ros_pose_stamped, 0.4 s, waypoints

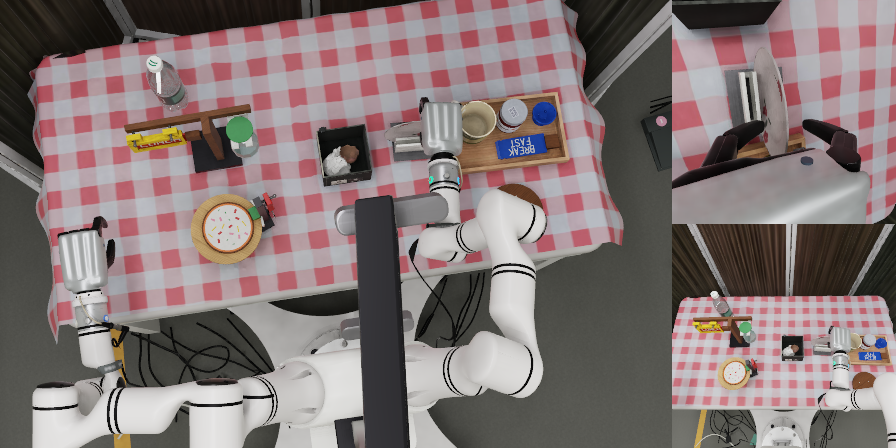R 512 -216 124, 32 15 -93, 94 -12 31, 37, tips 2 70 130, 4 129 137, -8 89 82, -26 88 79, -46 93 78. L 352 436 215, 52 -25 -81, 85 9 52, 25, tips -3 71 131, -1 119 138, 9 85 83, 27 86 78, 45 93 75. Camera 37 37 1814, 17 -2 -99, -14 -99 0
right_pose: {position: {x: 0.5116, y: -0.2155, z: 0.1238}, orientation: {x: 0.730, y: 0.659, z: 0.172, w: 0.056}}
right_gripper: {position: 0.0370}
right_thumb: {thumb_x: 0.0021, thumb_y: 0.0703, thumb_z: 0.1299}
right_index: {index_x: 0.0037, index_y: 0.1289, index_z: 0.1366}
right_middle: {middle_x: -0.0081, middle_y: 0.0886, middle_z: 0.0820}
right_ring: {ring_x: -0.0263, ring_y: 0.0879, ring_z: 0.0789}
right_little: {little_x: -0.0456, little_y: 0.0930, little_z: 0.0777}
left_pose: {position: {x: 0.3523, y: 0.4365, z: 0.2154}, orientation: {x: 0.669, y: 0.678, z: 0.099, w: 0.288}}
left_gripper: {position: 0.0247}
left_thumb: {thumb_x: -0.0033, thumb_y: 0.0713, thumb_z: 0.1310}
left_index: {index_x: -0.0014, index_y: 0.1193, index_z: 0.1379}
left_middle: {middle_x: 0.0091, middle_y: 0.0852, middle_z: 0.0826}
left_ring: {ring_x: 0.0269, ring_y: 0.0863, ring_z: 0.0780}
left_little: {little_x: 0.0454, little_y: 0.0926, little_z: 0.0751}

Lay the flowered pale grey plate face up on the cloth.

right_pose: {position: {x: 0.5134, y: -0.2143, z: 0.1188}, orientation: {x: 0.729, y: 0.660, z: 0.172, w: 0.056}}
right_gripper: {position: 0.0336}
right_thumb: {thumb_x: 0.0022, thumb_y: 0.0694, thumb_z: 0.1301}
right_middle: {middle_x: -0.0081, middle_y: 0.0886, middle_z: 0.0821}
right_little: {little_x: -0.0456, little_y: 0.0930, little_z: 0.0778}
left_pose: {position: {x: 0.3523, y: 0.4365, z: 0.2153}, orientation: {x: 0.669, y: 0.678, z: 0.099, w: 0.289}}
left_gripper: {position: 0.0298}
left_thumb: {thumb_x: -0.0033, thumb_y: 0.0718, thumb_z: 0.1309}
left_index: {index_x: -0.0014, index_y: 0.1188, index_z: 0.1378}
